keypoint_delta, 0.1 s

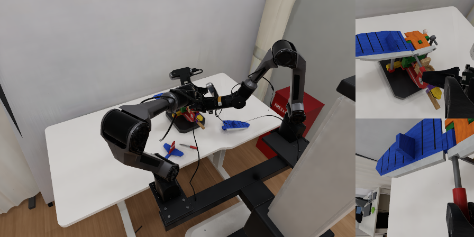R 69 665 795, -89 39 23, 44 86 27, 11. L 48 522 717, 11 55 83, 98 -21 2, 17. Camera 840, 0 68 73, 100 0 0

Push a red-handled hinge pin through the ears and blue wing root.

R505512507498491499484473490 L500500500496501500505499500
